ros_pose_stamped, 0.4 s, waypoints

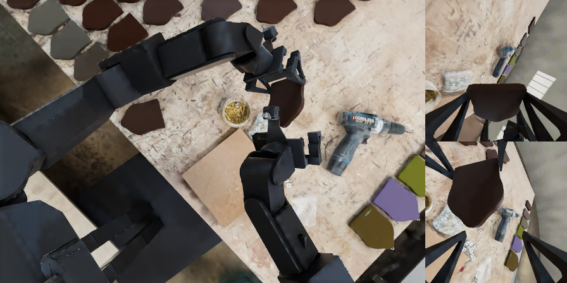R 489 -31 187, 77 6 -64, 57 -50 65, 99. L 547 83 166, 37 -70 -60, 55 -35 75, 92. Camera 287 20 819, 6 8 -100, 82 -58 0
right_pose: {position: {x: 0.4887, y: -0.0309, z: 0.1866}, orientation: {x: 0.777, y: 0.462, z: 0.383, w: 0.190}}
right_gripper: {position: 0.0987}
left_pose: {position: {x: 0.5466, y: 0.0831, z: 0.1657}, orientation: {x: 0.822, y: 0.356, z: 0.036, w: 0.443}}
left_gripper: {position: 0.0916}

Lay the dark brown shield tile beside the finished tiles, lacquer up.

right_pose: {position: {x: 0.4672, y: 0.0103, z: 0.1889}, orientation: {x: 0.707, y: 0.519, z: 0.424, w: 0.226}}
right_gripper: {position: 0.0997}
left_pose: {position: {x: 0.5466, y: 0.0830, z: 0.1657}, orientation: {x: 0.822, y: 0.356, z: 0.036, w: 0.443}}
left_gripper: {position: 0.0763}
